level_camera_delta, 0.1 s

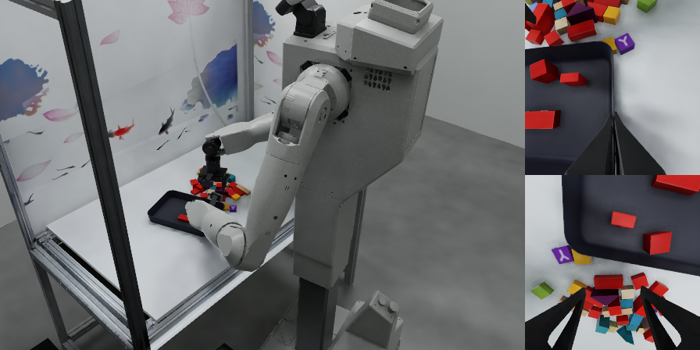R -201 1238 1707, -1 100 -2, -98 0 19, 77. L -196 1280 1536, 17 78 60, 91 12 -41, 3. Base. Camera 1311, 0 56 83, 100 0 0

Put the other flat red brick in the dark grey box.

R509501509501498499501 L500500500500500500497 B500500500
